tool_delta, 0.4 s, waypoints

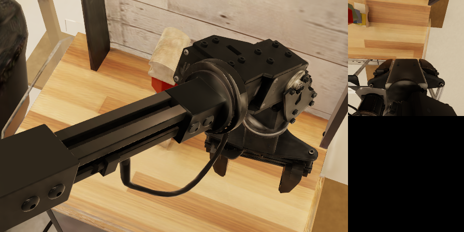R 79 486 215, 4 100 -6, 95 -6 -30, 56. Camera 640, 0 87 49, 100 0 0

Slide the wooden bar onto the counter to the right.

R508488470502501501500
